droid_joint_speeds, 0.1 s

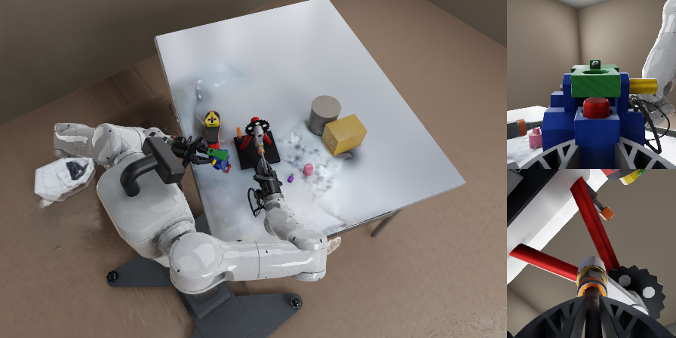R joints -13 -60 -47 -89 -47 37 -39, 425 71 107, 39 92 0, -66 27 70, 10. L joints -43 38 85 -104 -52 -41 -53, 264 187 135, 52 -85 12, -85 -53 -4, 25. Camera -6 -449 1199, 30 41 -86, 81 -59 0

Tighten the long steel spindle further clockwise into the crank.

[-0.20, 0.17, 0.33, -0.01, 0.79, -0.93, -0.48, 1.00, 0.00, 0.00, 0.00, 0.00, 0.00, 0.00, 0.00, 1.00]
